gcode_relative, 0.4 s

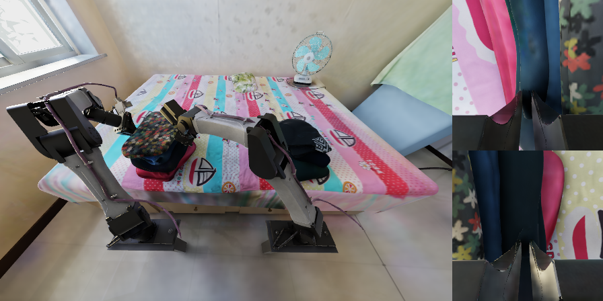R 354 197 137, 62 27 -73, -19 -86 -48, 9. L 409 450 135, 47 -44 -76, -20 -90 40, 10. Camera -86 -9 567, 67 1 -75, 1 -100 0

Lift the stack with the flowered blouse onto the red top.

T1 G91 G1 X-0.7 Y0.5 Z0.8 A0.0 B0.0 C0.0 S0.0
T2 G91 G1 X-0.4 Y1.4 Z0.2 A0.0 B0.0 C0.0 S0.0
